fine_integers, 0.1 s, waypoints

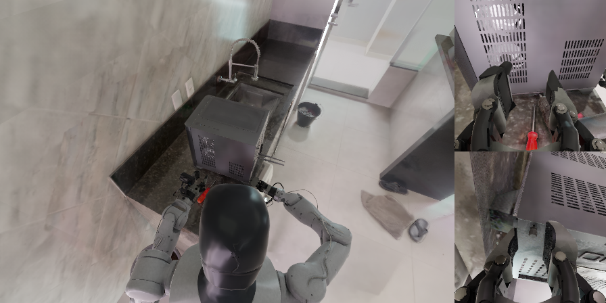R 539 -116 55, 44 89 -5, -19 15 97, 30. L 468 157 210, 92 -38 6, -38 -92 1, 36. Camera -68 -1 1101, 62 4 -79, 8 -100 1
53851,-11595,5456,2181,19768,17731,2983,46815,15709,20993,19433,-3800,20509,3576

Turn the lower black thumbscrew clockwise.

54043,-11420,5501,2029,19809,17758,3049,46812,15704,20977,19428,-3858,20560,3608
